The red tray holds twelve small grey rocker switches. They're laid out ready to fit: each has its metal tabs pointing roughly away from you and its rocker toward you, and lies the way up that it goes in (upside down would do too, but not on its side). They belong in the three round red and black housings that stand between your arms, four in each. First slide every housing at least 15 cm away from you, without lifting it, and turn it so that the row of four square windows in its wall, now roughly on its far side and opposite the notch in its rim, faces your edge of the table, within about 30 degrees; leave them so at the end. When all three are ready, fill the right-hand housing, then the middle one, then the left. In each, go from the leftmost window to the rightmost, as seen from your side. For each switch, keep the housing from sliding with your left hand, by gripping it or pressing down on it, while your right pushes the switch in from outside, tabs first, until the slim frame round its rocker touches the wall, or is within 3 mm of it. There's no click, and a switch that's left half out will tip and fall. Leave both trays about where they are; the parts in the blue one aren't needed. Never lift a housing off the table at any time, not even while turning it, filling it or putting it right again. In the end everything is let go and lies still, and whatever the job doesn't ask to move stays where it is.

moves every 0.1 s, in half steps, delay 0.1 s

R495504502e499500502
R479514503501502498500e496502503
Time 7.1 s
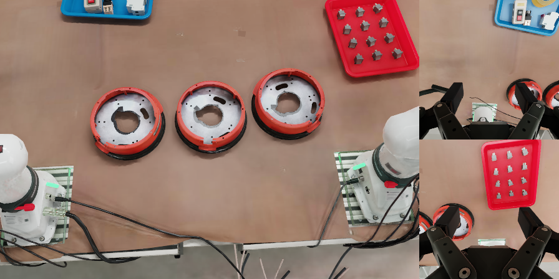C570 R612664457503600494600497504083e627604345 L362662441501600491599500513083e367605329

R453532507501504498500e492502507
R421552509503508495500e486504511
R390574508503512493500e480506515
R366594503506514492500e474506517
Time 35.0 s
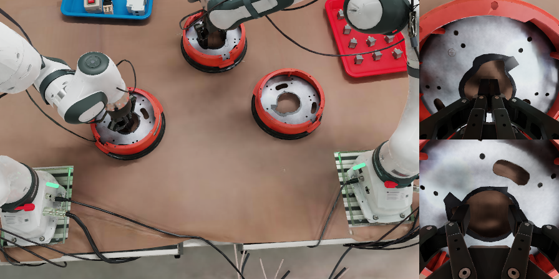C570 R504768441499600499585501552056e590642381 L434768361500600500545500590000e387604320

R499504497504432502514e499498497
R499506497504430502514e499498497
R499506497504428502514e499498497
R499506497504426502514e499498497
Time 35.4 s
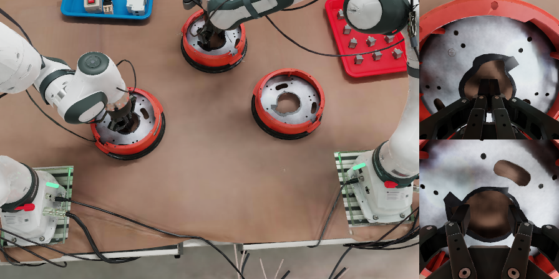C570 R504768441499600498565502576056e590642381 L434768361500600500545500590000e387604320

R499504497504426502514e499496497
R499504497504426502514e499496497
R499506497504424502514e499496497
R499506497504424502514e499496497
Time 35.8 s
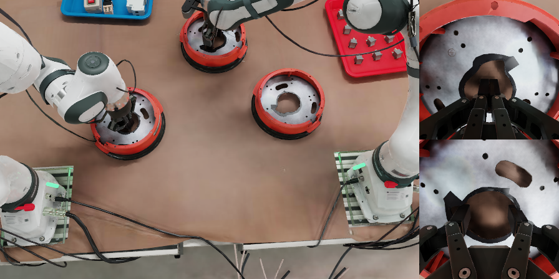C570 R504769441499600498528503596056e590642381 L434768361500600500545500590000e387604320

R499506497504424502514e499496497
R499506497505424503514e497496496
R498506499505424503514e498496495
R498504499505424503514e498496495
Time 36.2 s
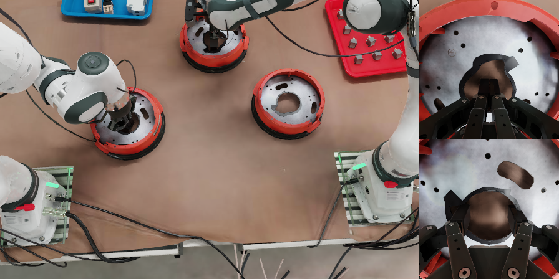C570 R504769441499600497494503600056e590643381 L434768361500600500545500590000e387604320

R501504498506424501514e498494495
R502504496504424500514e498494495
R501504498506426501514e498494495
R501504498506428501514e498494495
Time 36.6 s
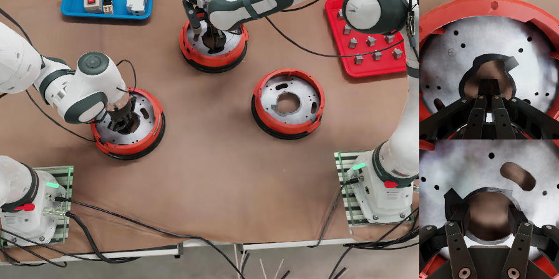C570 R504770441499600497453502588056e590643382 L434768361500600500545500590000e387604320

R501504498506428501514e498494495
R504504497506430501514e498494495
R504506497506430501514e498494495
R504504497506432501514e498494495
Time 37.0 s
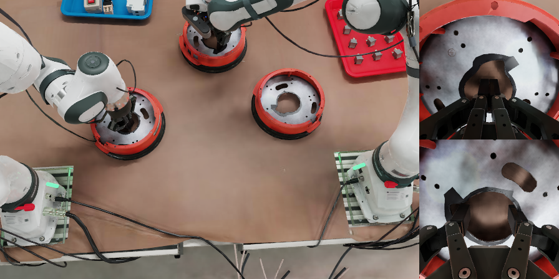C570 R504770441499600497428501570056e590643382 L434768361500600500545500590000e387604320

R504504497506436501514e498494495
R504504497507438499514e498494495
R504506497507440499514e498494495
R504504497507442499514e498492495
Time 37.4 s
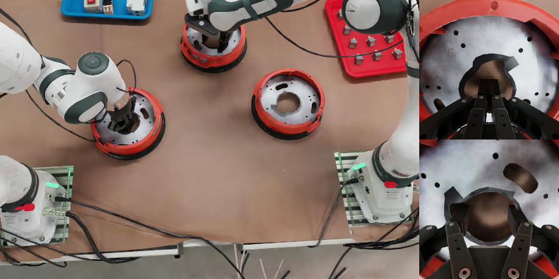C570 R504770441499600497410501544056e590643382 L434768361500600500545500590000e387604320

R504504497507446499514e498492495
R504504497507448499514e499492493
R504504497507452499514e499492493
R504504497507454499514e499492493
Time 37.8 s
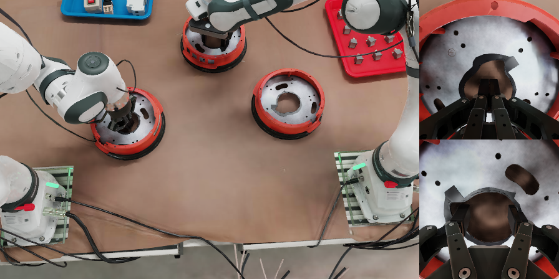C570 R504770441499600497402500520056e590643382 L434768361500600500545500590000e387604320

R504504497507458499514e499492493
R504504497507462499514e499492493
R504504497507466499514e499492493
R504504497507472499514e499492493
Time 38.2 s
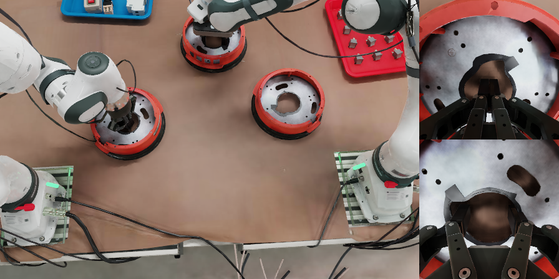C570 R504770441499600497400499502056e590643382 L434768361500600500545500590000e387604320

R504504497507476499514e499492493
R505504498507480499514e499492493
R505504498507486499514e499492493
R505502498507490499514e499492493
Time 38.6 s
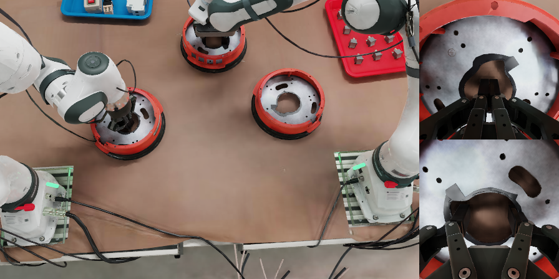C570 R504771441500600497400499493056e590643382 L434768361500600500545500590000e387604320

R505502498507492499514
R505502498507494499514
R505502498507494499514
R504502497505496498514
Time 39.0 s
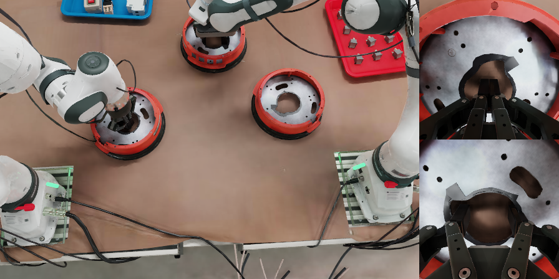C570 R504771441500600498400500492056e590643382 L434768361500600500544500590000e387604320

R504502497504496500514
R504502497504496500514
R504502497504496500514
R504502497504498500514
R504502497504498500514
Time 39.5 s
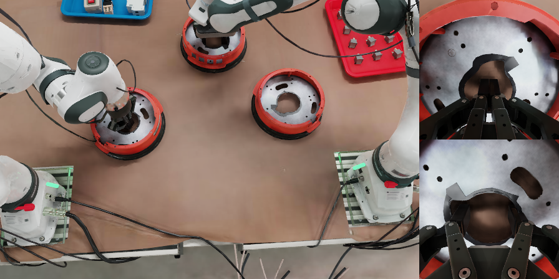C570 R504771441500600498400500491056e590643382 L434768361500600500544500590000e387604320

R503498499504498500489
R500494500504498500489
R500494500504500500489
R500494500504500500490
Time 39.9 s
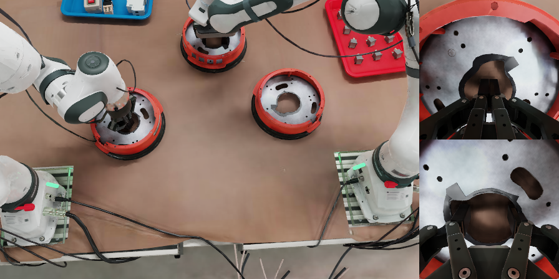C570 R503771441500600498401500490045e590643382 L434768361500600500544500590000e387604320

R502492501
R501490503
R500500500500500500500
hold
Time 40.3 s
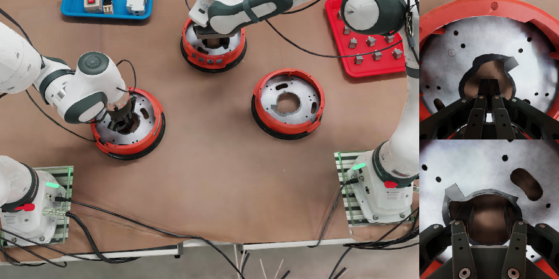C570 R503771441500600499401500489045e589643382 L434768361501600500544500590000e387604320

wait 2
R500484500 L503498508
R500468500 L505498518
R500454500 L509498528
R500438500 L513498537
R502418496500500500489 L515500544
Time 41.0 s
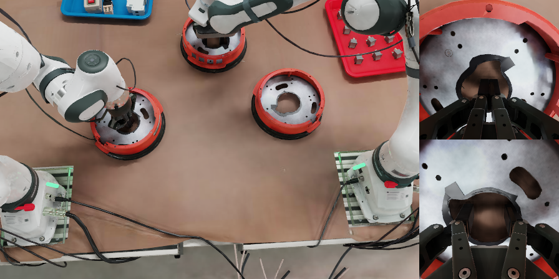C570 R503769442499600500401499489045e590642381 L435767364502600501544499590000e387604320

R505406494498500499489 L515504549
R507392490496500498469 L514508551497502505500
R510384487495502497479 L512514550497502505500
R510382483494502499481 L514520551497504505500
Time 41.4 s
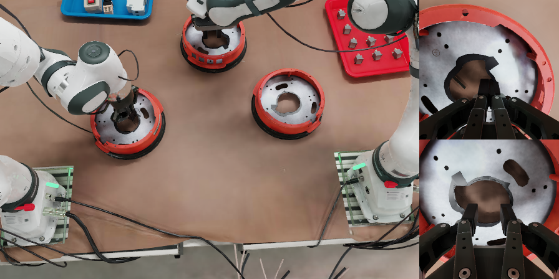C570 R502756443501600503401501489016e592636378 L437765369502600501544498590000e387605321

R517388473493504501484 L515522562497504505500
R527394462493504501489 L520524571
R548422441493506501486 L519524573
R568446421491508500500 L519526573
